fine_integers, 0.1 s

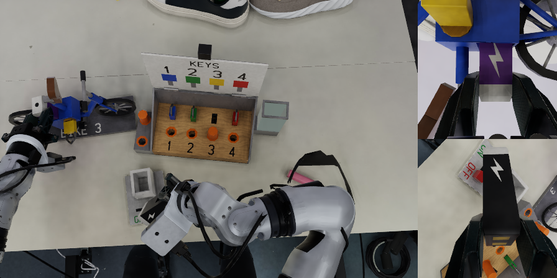R 210 23 146, 13 43 -89, 59 69 42, 26. L 397 283 113, 87 -4 -48, -10 96 -27, 26. Camera 133 -46 835, 27 -1 -96, -3 -100 0
21049,2329,14642,-9915,-28793,-7183,2599,39684,28266,11336,-2733,20648,-2205,2590

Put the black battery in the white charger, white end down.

21985,4004,15284,-8534,-30849,-6450,0,39585,28072,10943,-2695,20729,-2216,0
